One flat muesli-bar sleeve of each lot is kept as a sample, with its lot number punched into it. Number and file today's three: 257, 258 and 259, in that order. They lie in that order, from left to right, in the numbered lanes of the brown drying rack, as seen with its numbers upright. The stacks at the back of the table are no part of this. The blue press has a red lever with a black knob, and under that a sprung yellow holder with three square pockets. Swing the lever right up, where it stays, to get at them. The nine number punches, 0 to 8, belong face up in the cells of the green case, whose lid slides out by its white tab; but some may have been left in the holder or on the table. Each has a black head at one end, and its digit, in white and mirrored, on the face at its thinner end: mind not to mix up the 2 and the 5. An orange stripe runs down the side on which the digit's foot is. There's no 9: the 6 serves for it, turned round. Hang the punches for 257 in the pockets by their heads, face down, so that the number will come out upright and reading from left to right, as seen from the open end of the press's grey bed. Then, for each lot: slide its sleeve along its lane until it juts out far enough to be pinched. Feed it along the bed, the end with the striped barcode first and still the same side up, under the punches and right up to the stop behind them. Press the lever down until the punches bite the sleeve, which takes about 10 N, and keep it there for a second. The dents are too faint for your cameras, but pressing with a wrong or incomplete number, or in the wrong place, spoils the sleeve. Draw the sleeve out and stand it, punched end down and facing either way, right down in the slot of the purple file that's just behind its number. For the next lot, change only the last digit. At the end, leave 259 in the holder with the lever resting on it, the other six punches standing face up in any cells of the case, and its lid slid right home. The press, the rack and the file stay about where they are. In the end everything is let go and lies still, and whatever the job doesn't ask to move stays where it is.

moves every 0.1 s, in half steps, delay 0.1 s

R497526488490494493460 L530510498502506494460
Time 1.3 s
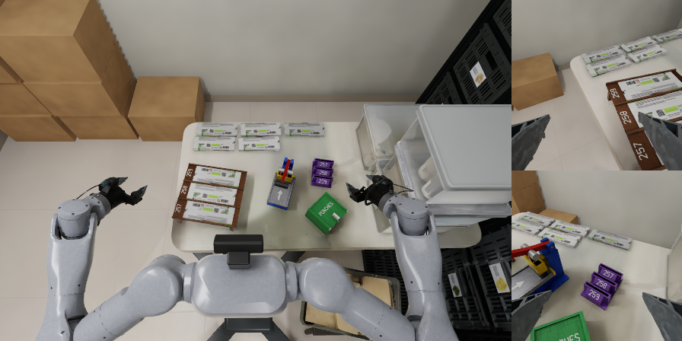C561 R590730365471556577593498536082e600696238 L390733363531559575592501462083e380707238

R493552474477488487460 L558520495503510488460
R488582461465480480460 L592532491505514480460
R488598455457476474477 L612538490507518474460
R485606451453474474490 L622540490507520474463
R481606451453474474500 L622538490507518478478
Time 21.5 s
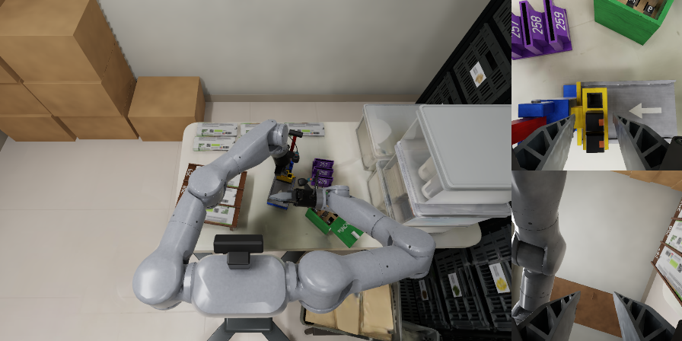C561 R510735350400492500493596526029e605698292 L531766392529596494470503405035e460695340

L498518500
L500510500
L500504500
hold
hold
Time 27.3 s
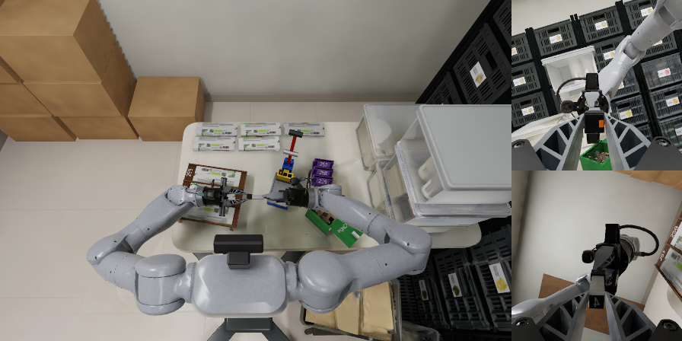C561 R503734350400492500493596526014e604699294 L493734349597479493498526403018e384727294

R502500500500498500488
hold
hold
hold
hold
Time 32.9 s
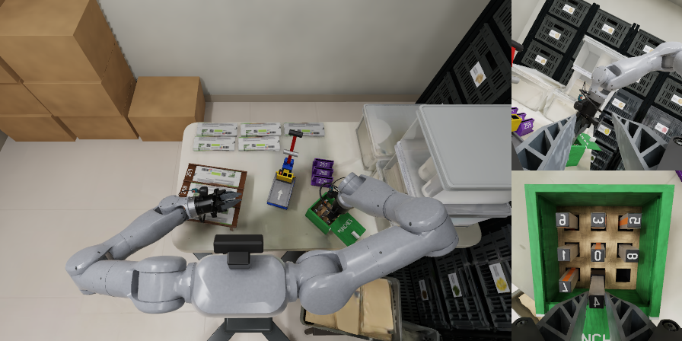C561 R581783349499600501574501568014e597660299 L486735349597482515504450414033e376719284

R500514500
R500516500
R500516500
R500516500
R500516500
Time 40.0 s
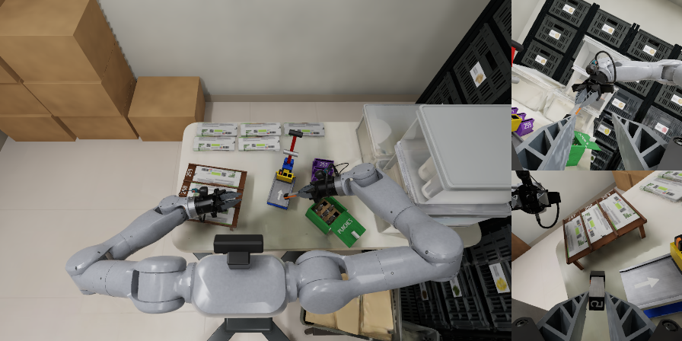C561 R534745357416554508536545582014e605672287 L486735349597482515504450414033e376719284

R424478472503492558490
R424482468501490556490
R422484468501488554490
R422492470500488542490
R423498474500490532490
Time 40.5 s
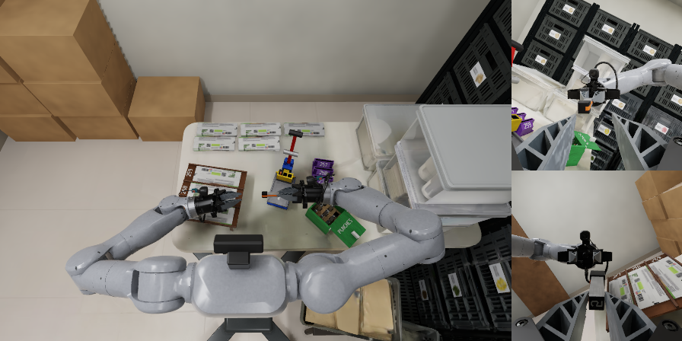C561 R515736352400504503505549587014e603679299 L486735349597482515504450414033e376719284

R437498483499494518490
R451502489498496506490
R476500495
R492498494e502506498
R498500498e506506492
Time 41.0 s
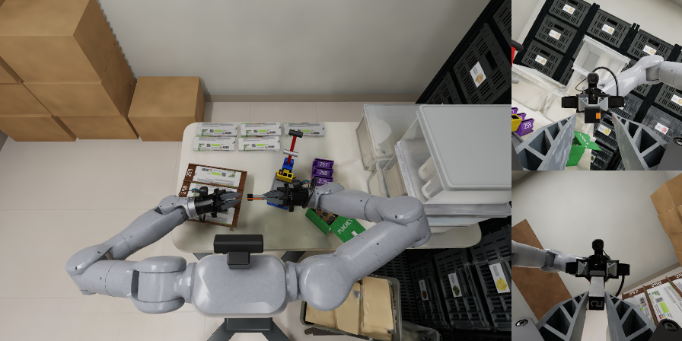C561 R503735350400493500496549587014e598682309 L486735349597482515504450414033e376719284

hold
hold
hold
hold
L512504501
L524508501
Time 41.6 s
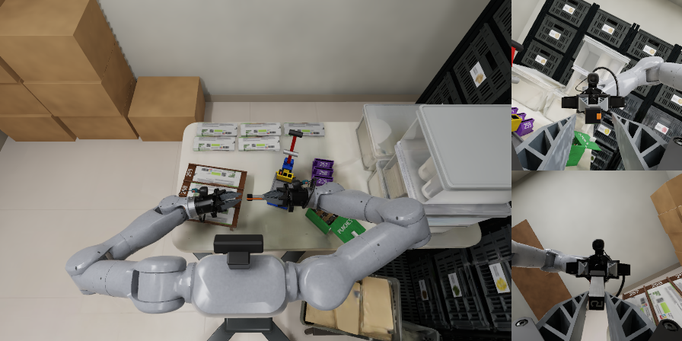C561 R503735350400493500496549587014e599683308 L486735349597482515504450414033e376719284

L530504500
L528498503
L522494503
L518494501
L510498499
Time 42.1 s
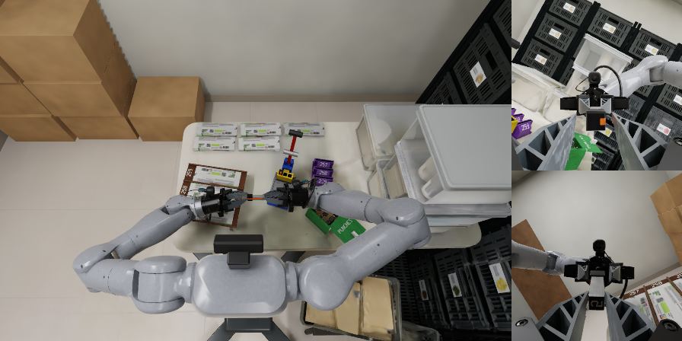C561 R503735350400493500496549587014e599683308 L492735350597482515504450414033e379723286

L504500498
hold
hold
L502500500500500500467
L502500500500500500467
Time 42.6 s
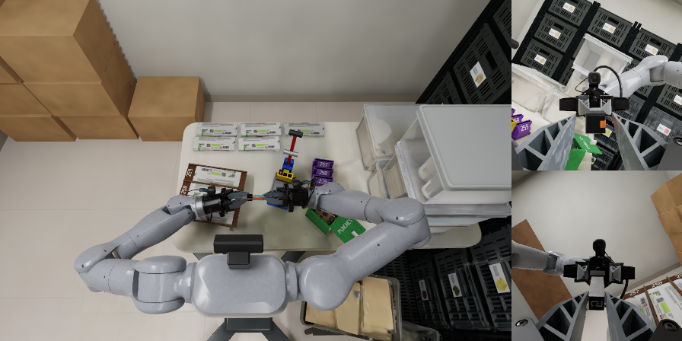C561 R503735350400493500496549587014e599683308 L493735350597482515504450414027e379723287

L502500500500500500481
L502500500500500500483
L502500500500500500483
L500500500500500500483
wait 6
R500498498500500500514
R500498498500500500511
R500500500500500500509
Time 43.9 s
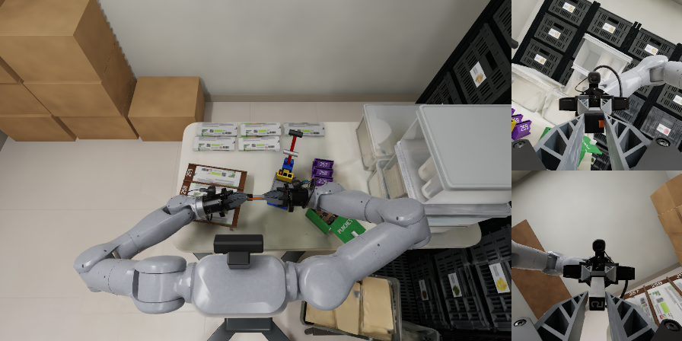C561 R503735349400493500496549587020e599683308 L493735350597482515504450414018e379723287

R502502504
R502504504
R502502504
R526508505498502496500
R550512505
R543556524493498474500 L527502513505504512490
R522596537486494455500 L551504523509508526490
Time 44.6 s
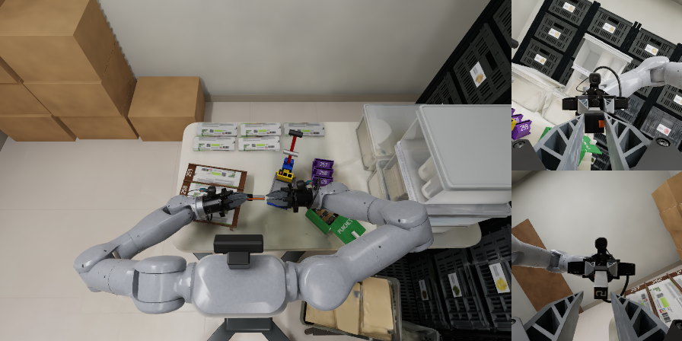C561 R508738349400497498497551586024e599683307 L494736350598484514505450414018e380723288

R520600535485494447500 L574498540516514537490
R527596527485496445500 L587500549521518547490
R547580520487500445500 L585496558523518549490
R561570513491502442500e501470490 L577498558521520549490e578496614
R578554506493508444500e514468467 L565500559521522547490e584476614
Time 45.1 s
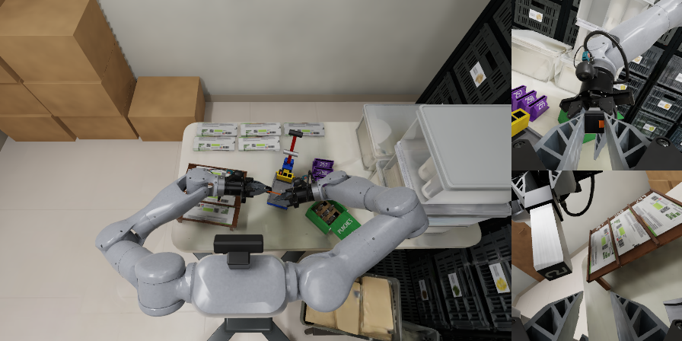C561 R516761355410542492520559578024e595676313 L512740360597523501510465407018e391724308

R584540500495510446500 L561496559520522545490
R596532491497510446500 L551500559523524549490
R600524489499510446500 L545500558523526549490
R605518484499512446500 L537502558523524547490
R607512482501510446500 L533504556523524547490
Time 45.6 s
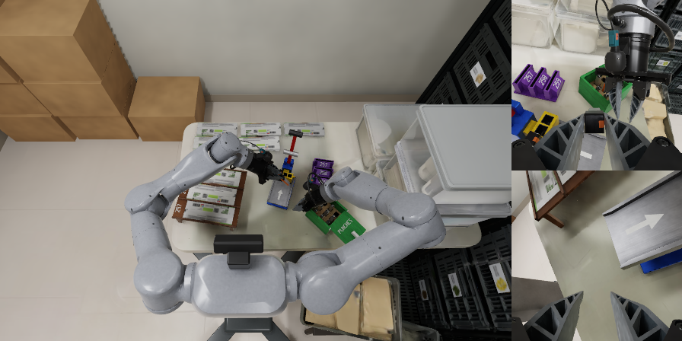C561 R540773352441581494553544572024e598667304 L524742374577563490500485401018e414710334

R609506480503508446500e513472445 L527504555523526549490
R611502476503508444500e509474449 L523502553525528549490
R603502477507506448500 L519504553525528547490
R605504472507504448500 L517508551524530545490
R567520480504502466500 L512520535518520531490
